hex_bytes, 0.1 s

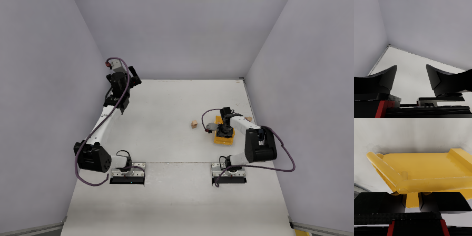R 351 935 394, 6 100 7, 9 -8 99, 30. L -274 626 610, -18 19 96, 94 -24 23, 92. Camera 967, 0 87 49, 100 0 0

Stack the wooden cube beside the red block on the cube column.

8118027237E58067FBCC6800800800800800800000
